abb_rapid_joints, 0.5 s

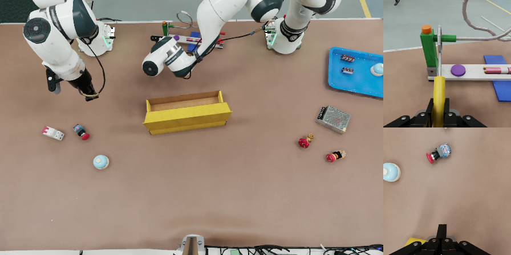R joints 13 -13 5 -138 2 125 88, 438 -374 242, 0 0 -100, -94 -34 0, 1. L joints -62 57 -13 -75 -35 101 134, 47 -123 48, -79 10 -60, 14 99 -1, 17. Camera 875 20 1044, -35 -1 -94, 0 100 -1
T_ROB_R: MoveAbsJ [13.5,-13.2,4.6,-137.5,2.1,125.4,87.9], vmax, fine, tool0;
T_ROB_R: g_MoveTo 0.7;
T_ROB_L: MoveAbsJ [-61.5,56.9,-12.7,-74.9,-35.0,100.7,133.9], vmax, fine, tool0;
T_ROB_L: g_MoveTo 16.6;

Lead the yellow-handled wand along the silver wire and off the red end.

T_ROB_R: g_MoveTo 0.0;
T_ROB_L: MoveAbsJ [-61.2,55.4,-12.8,-77.9,-35.4,101.4,134.9], vmax, fine, tool0;
T_ROB_L: g_MoveTo 0.1;
